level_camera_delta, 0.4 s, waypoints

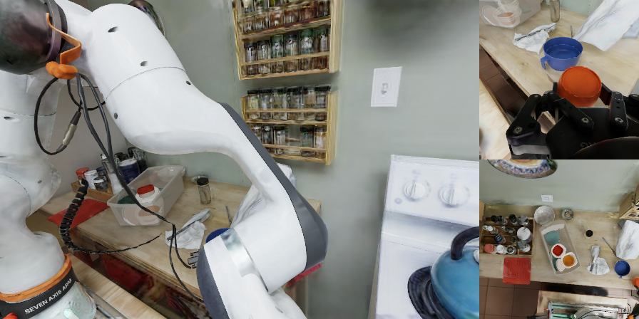R -41 452 433, -19 51 84, 98 0 22, 70. Camera 508, -3 35 94, 100 10 0

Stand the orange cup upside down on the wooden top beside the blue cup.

R502521501500500500460
